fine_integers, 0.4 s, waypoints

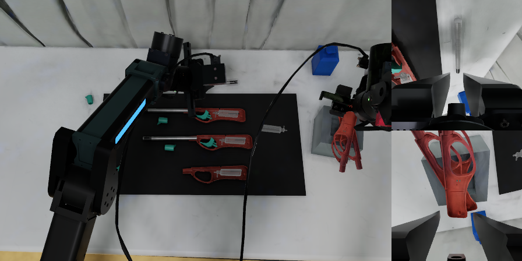R 474 -307 136, 32 -11 -94, 30 95 0, 46. L 584 -1 45, 34 -60 -72, 93 10 35, 18. Camera 140 -6 853, 36 4 -93, 4 -100 -2
47366,-30694,13645,4199,27664,-803,4603,58404,-107,4454,17087,16785,-2541,1770

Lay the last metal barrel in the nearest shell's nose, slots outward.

47363,-30674,13631,4193,27669,-802,4750,59865,-72,1171,16993,16902,-2572,1694
